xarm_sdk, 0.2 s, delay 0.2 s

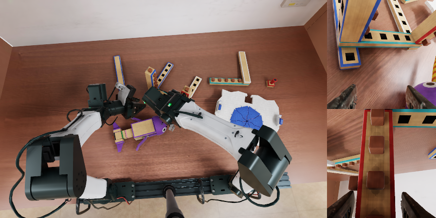R 338 -68 132, 59 -40 -70, 56 83 1, 46. L 346 115 82, 32 -80 -51, -71 -56 44, 46. Camera 72 31 786, 32 -2 -95, -7 -100 0
right.set_servo_cartesian([338.4, -68.4, 132.0, 179.6, 45.5, 145.6])
right.set_gripper_position(402)
left.set_servo_cartesian([346.4, 114.9, 82.2, 139.4, -48.0, -19.2])
left.set_gripper_position(403)

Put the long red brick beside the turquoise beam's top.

right.set_servo_cartesian([329.3, -59.8, 174.4, 176.5, 45.1, 143.5])
right.set_gripper_position(411)
left.set_servo_cartesian([346.3, 115.0, 82.3, 139.4, -48.0, -19.2])
left.set_gripper_position(408)
